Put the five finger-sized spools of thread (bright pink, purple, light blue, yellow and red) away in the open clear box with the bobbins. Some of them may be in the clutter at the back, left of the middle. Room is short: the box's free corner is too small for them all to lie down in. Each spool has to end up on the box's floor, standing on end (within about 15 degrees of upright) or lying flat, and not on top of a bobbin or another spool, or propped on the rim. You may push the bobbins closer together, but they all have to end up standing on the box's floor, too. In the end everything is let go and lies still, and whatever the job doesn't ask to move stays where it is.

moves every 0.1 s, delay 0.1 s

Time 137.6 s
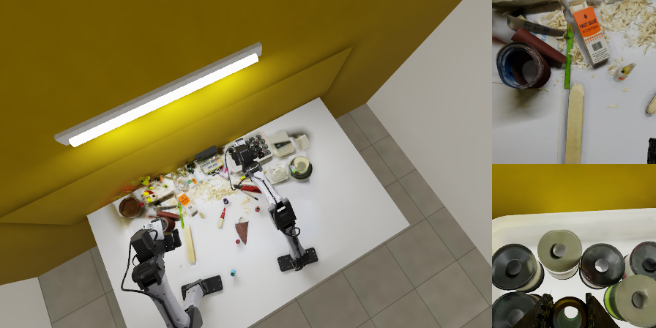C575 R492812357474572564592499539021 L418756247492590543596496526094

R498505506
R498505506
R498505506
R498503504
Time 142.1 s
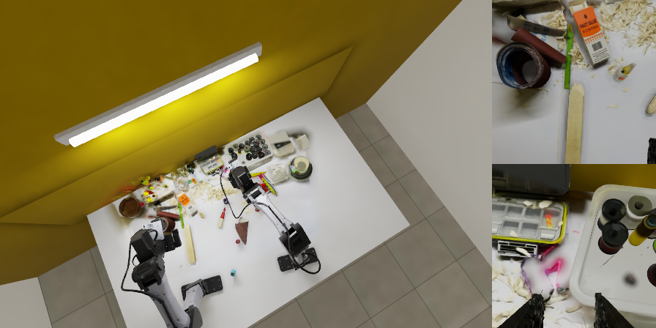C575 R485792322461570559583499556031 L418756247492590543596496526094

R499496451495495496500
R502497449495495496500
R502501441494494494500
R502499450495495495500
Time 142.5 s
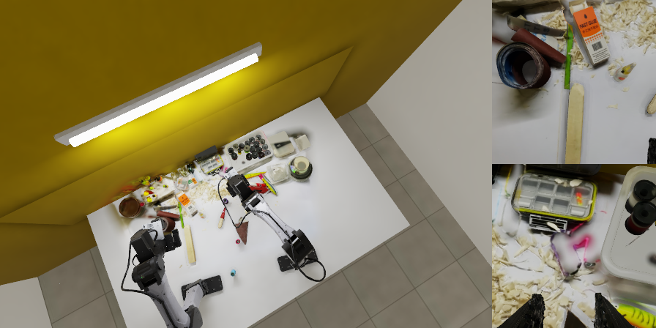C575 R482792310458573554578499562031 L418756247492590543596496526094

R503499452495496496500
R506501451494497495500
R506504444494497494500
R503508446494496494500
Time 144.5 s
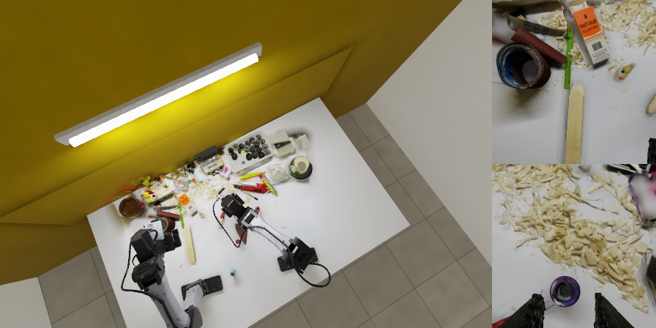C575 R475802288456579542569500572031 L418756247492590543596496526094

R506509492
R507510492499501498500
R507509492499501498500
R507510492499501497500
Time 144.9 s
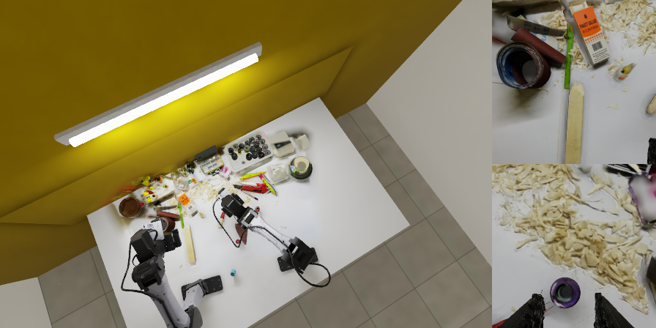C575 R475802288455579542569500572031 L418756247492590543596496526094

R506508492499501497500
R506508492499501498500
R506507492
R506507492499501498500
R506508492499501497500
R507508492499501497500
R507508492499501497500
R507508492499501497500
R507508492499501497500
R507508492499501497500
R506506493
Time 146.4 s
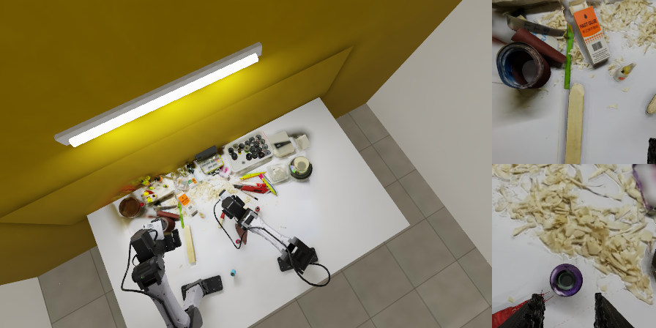C575 R477805286458581541569499572031 L418756247492590543596496526094

R501496500
R501496499
R498506502500500501519
R495514504500500501519
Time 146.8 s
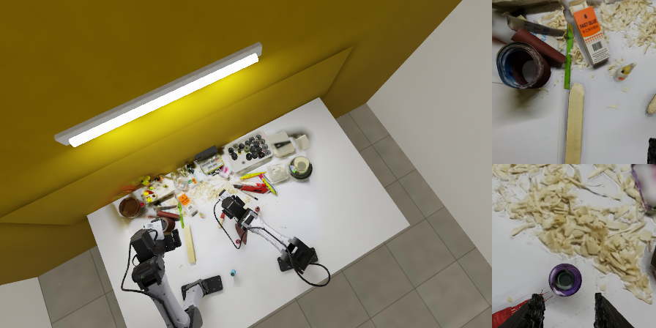C575 R477805286458581542569499572035 L418756247492590543596496526094

R495514504500500501511
R493518505
R493519505
R492518505
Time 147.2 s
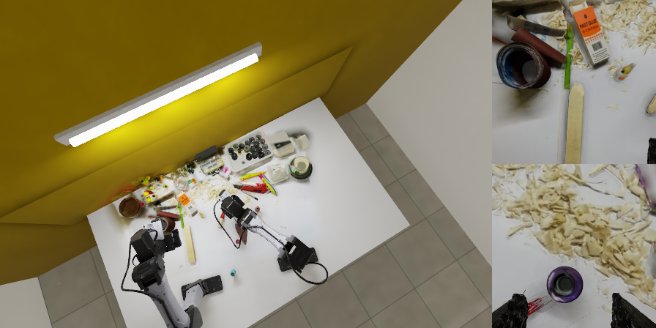C575 R476809287458580542569499572050 L418756247492590543596496526094

R493517504499499501500
R494514504
R494512504
R494512503
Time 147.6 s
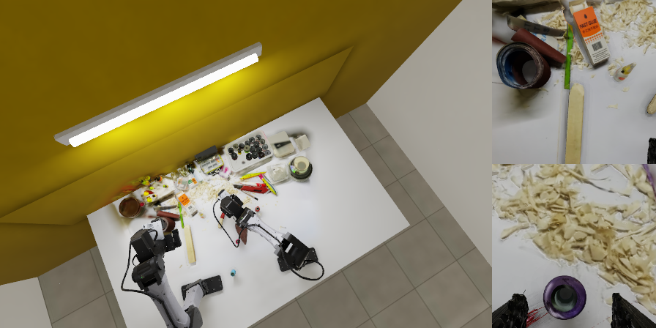C575 R475813288458580542569499572050 L418756247492590543596496526094

R495511502
R496512502
R496512502
R496511502
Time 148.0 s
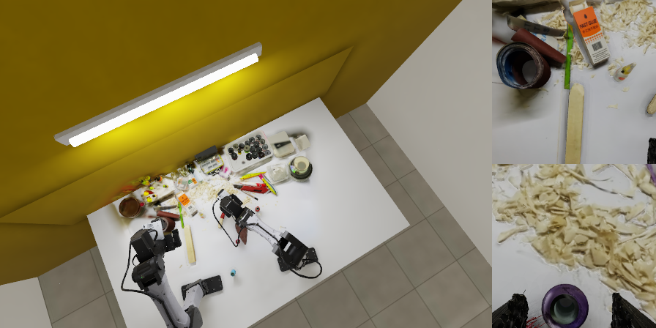C575 R474815288458580542569499572050 L418756247492590543596496526094

R497509501
R498506501
R498505500
R498506500
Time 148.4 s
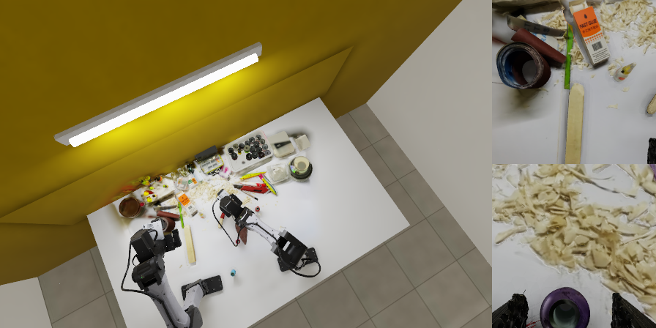C575 R473816289458580542569499572050 L418756247492590543596496526094

R498506500
R498506500
R498506500
R498506500
R499505500
R499504500
R499504500
R499504500
R499504500
R499504500
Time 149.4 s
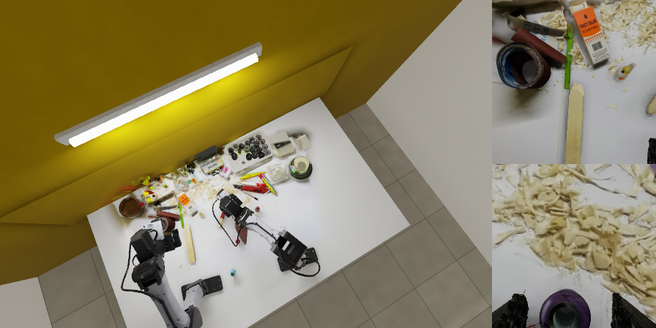C575 R473816289457580542569499572050 L418756247492590543596496526094

R499503499
hold
hold
hold
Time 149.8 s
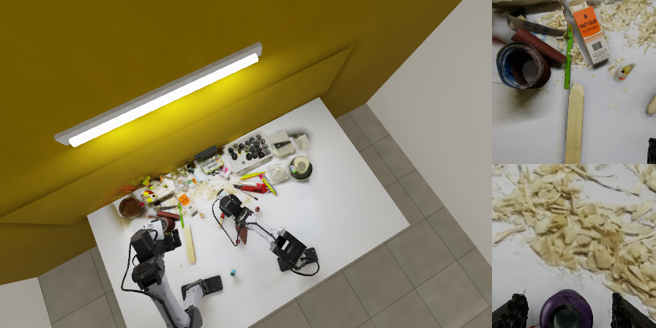C575 R473817289458580542569499572050 L418756247492590543596496526094

R500500500500499500469
R500500500500499500469
R500500500500499500484
R500500499500499500494
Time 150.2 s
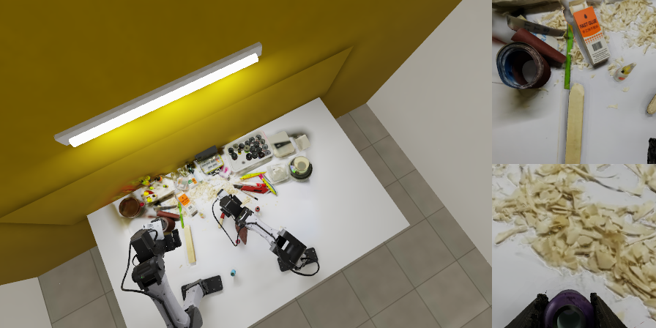C575 R473817289457580541569500572026 L418756247492590543596496526094

R500500499500499500494
R500500499500499500493
hold
R501500500500499500504
hold
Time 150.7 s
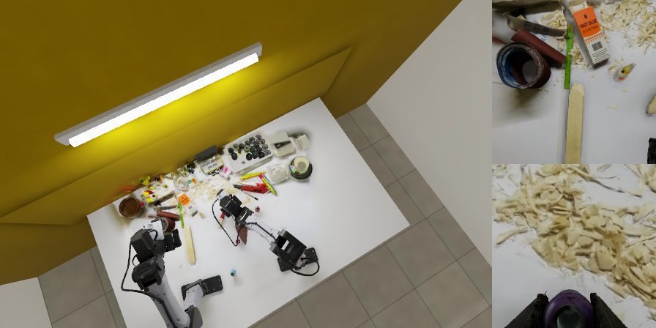C575 R473817289457580541569500573026 L418756247492590543596496526094

hold
R501487500500501499500
R502473502500502499500
R505459511500503499500
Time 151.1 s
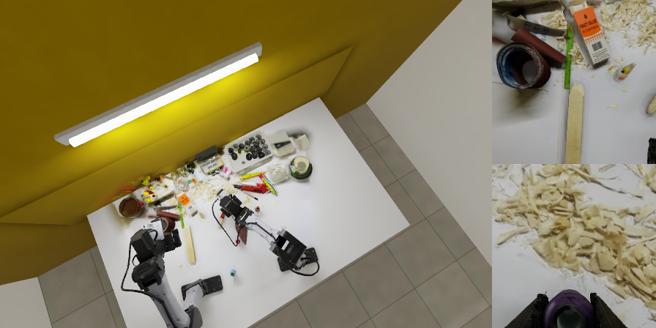C575 R473817288457580541569500573026 L418756247492590543596496526094

R507444520501505500500
R511441532503505501500
R517446538503505501500
R520455537502504499500
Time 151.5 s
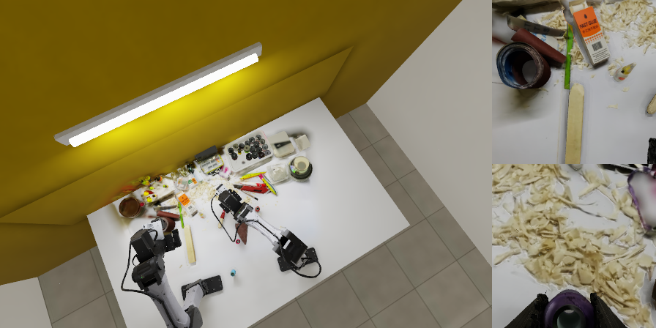C575 R473808295459580543571499570026 L418756247492590543596496526094

R520464536
R519471536501501499500
R519481538500501498500
R515492527498501497500
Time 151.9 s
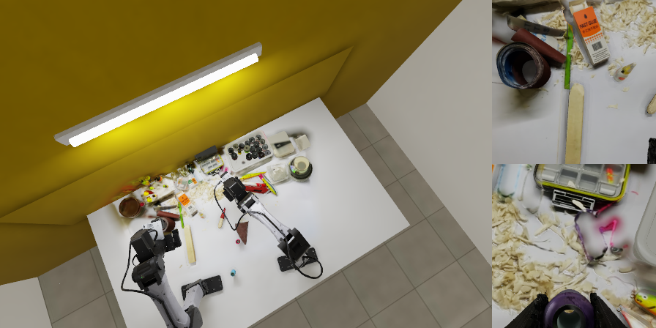C575 R479797308459578547575499567026 L418756247492590543596496526094

R514494527498500497500
R514491529499500498500
R516486538
R515486531
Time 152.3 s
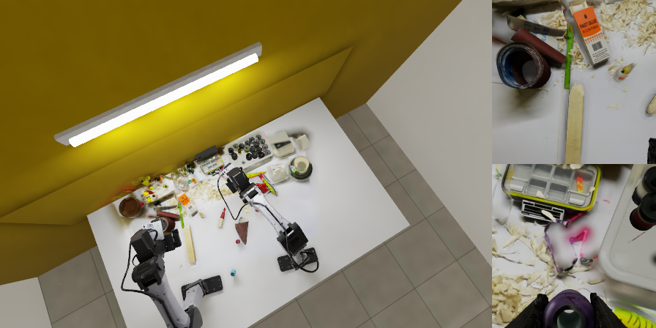C575 R483796318461579547576498565026 L418756247492590543596496526094

R515487530500501498500
R514488529
R515487536499501498500
R516490529
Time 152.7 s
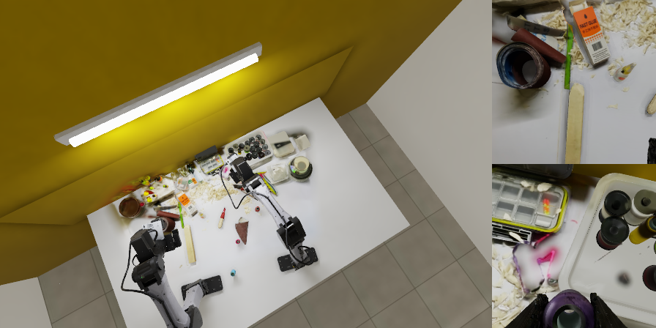C575 R487793330462578549577497564026 L418756247492590543596496526094

R518493528
R516494526498501498500
R514493528
R514495522
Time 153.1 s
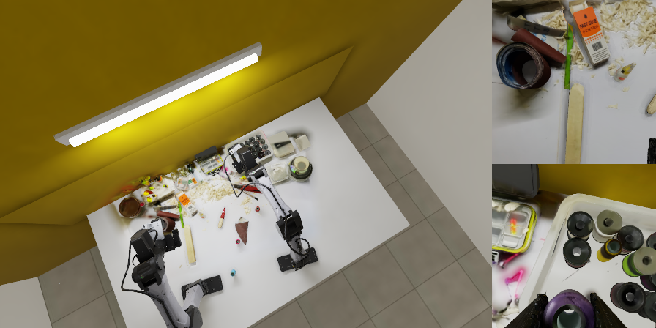C575 R491791341463578550578497562026 L418756247492590543596496526094

R512500516
R509504512
R506506510
R506505509
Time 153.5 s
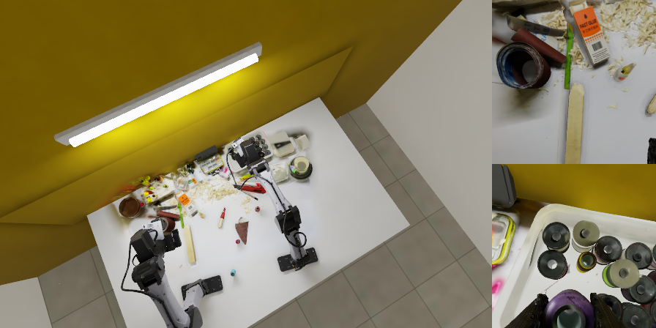C575 R493792348464579550579497562026 L418756247492590543596496526094

R506502508
R505498507
R504498505
R504500503
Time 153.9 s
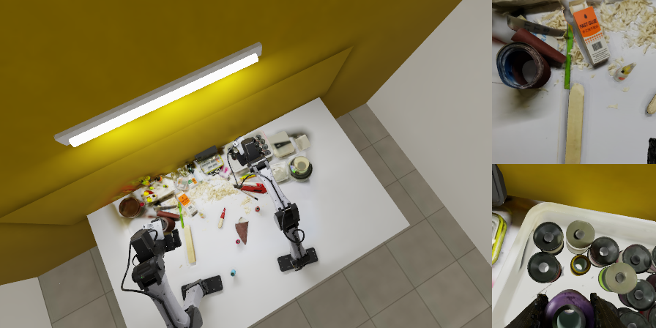C575 R494795350464579549578497562026 L418756247492590543596496526094

R503503503
R503505504
R504505504
R503503504
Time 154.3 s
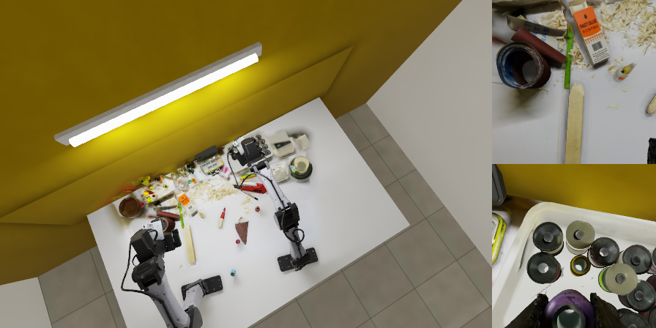C575 R494796350464579549578497562026 L418756247492590543596496526094

R503501503
R503501503
R503500503
R503500503
R503501503
R504500504
R504500504
R503500503
R503501503
R503501503
R503501503
R503500503
R503501503
R503500503
R503500503
R502500503
R502500503
R502500503
R502500503
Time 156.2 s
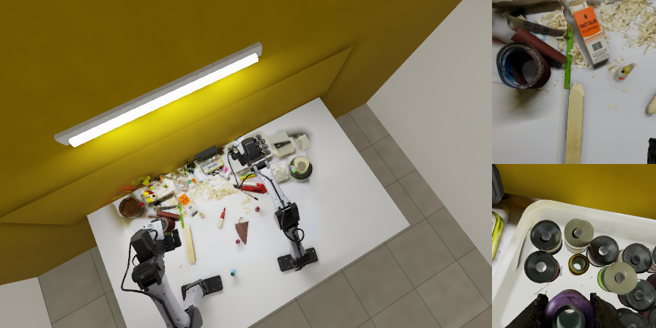C575 R494796350464580549578497562026 L418756247492590543596496526094

R502499503
R502499502
R501498502
R501498502
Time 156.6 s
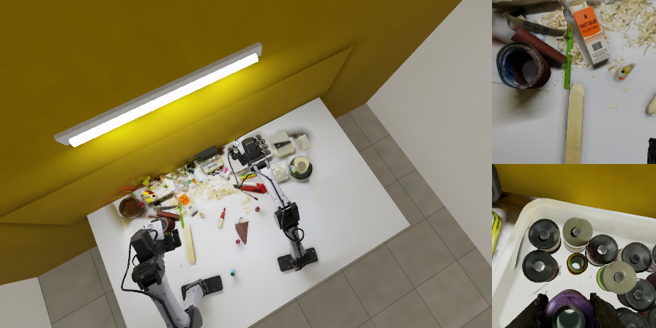C575 R495797350464580548578497562026 L418756247492590543596496526094

R501498502
R500505502499500501500
R500513503
R501520504498499502500
R501525504
R501526504
R500524504499499501500
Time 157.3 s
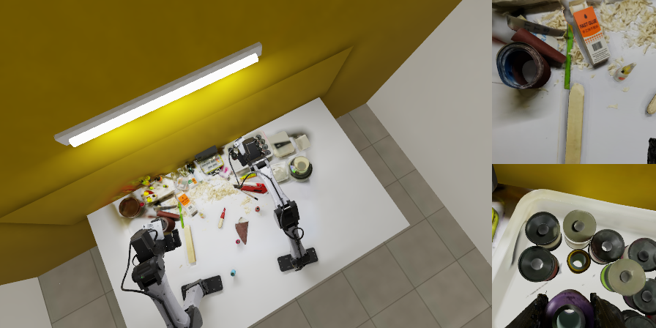C575 R495803351463581546578499563026 L418756247492590543596496526094

R499521504
R499518505
R500514503
R500512504
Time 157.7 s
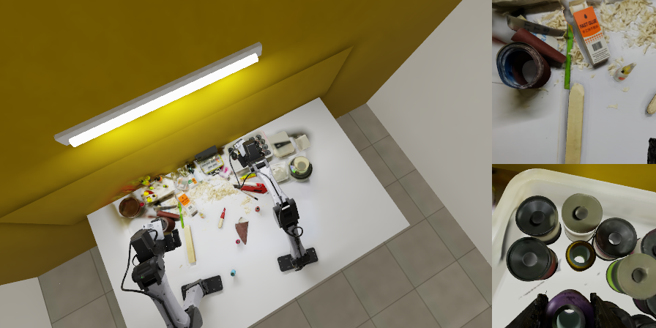C575 R495810351463581545577500563026 L418756247492590543596496526094

R500510504
R500510503
R501511502
R501510502
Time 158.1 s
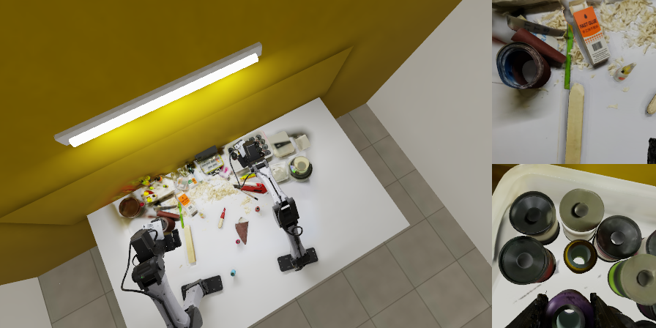C575 R495812351462581545577500563026 L418756247492590543596496526094

R501509502
R501509503
R501508502
R501506502
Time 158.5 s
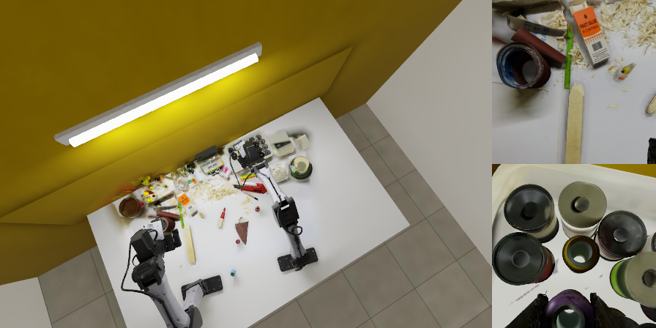C575 R495814351462581545577500563026 L418756247492590543596496526094

R501504501
R501503501
R501503501
R501503501
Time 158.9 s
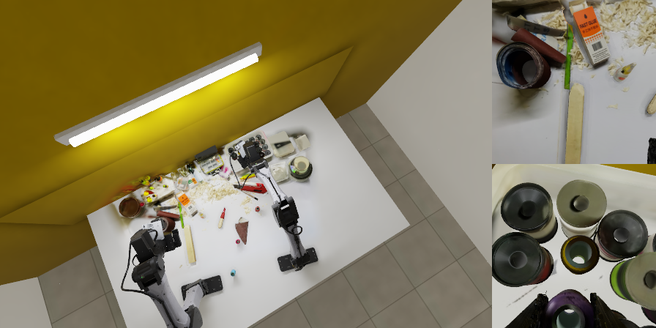C575 R495815351462581546577500563026 L418756247492590543596496526094

R501502501
R501502501
R501502501
R501502500
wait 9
R500500500500500500514
R500500500500500500511
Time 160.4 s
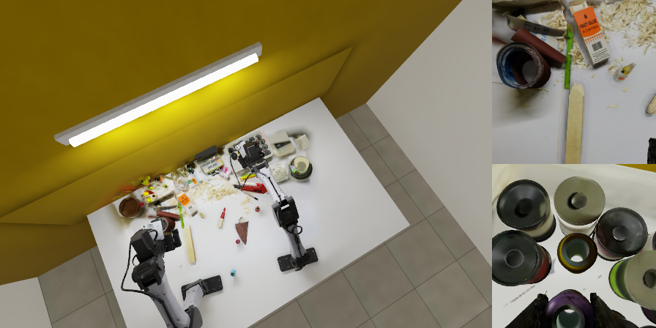C575 R495816351462581546577500563028 L418756247492590543596496526094

R500500500500500500506
hold
hold
hold
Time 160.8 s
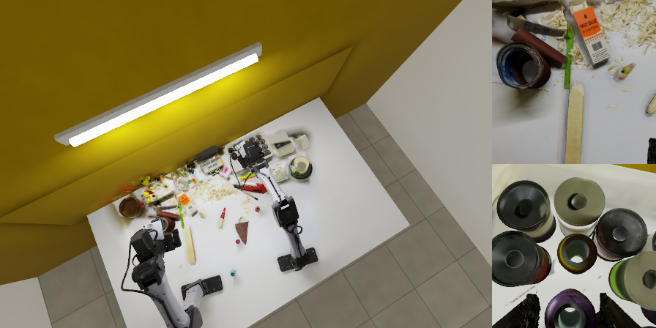C575 R495816351462580546577500563037 L418756247492590543596496526094

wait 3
R500486501502500501500
R499472502504500503500
R499455501507500504500
R499438501510500505500
R499426491512499506500
R499418482513498506500
R498430469511496505500
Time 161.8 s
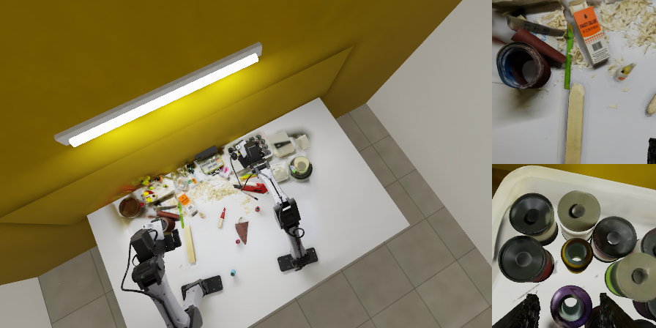C575 R496809350461578548577500564037 L418756247492590543596496526094

R495445462509494504500
R495461459506493503500
R492470456505492503500
R489471455505491503500
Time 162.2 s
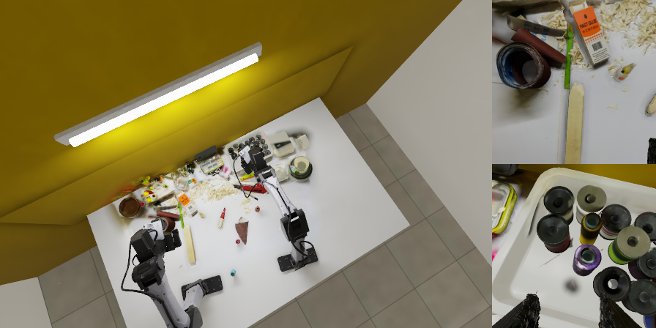C575 R499800339458577549575499566037 L418756247492590543596496526094

R489470453505491503500
R488467467507493503500
R489468466507493503500
R491471463506493503500
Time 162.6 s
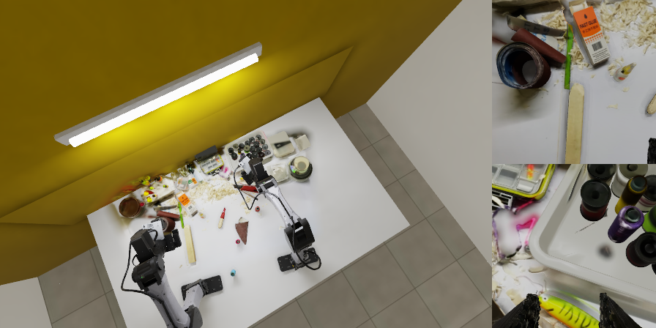C575 R499799326455577545571500571037 L418756247492590543596496526094

R493475454504492503500
R492473465504493503500
R491472465505493503500
R492475462504493503500
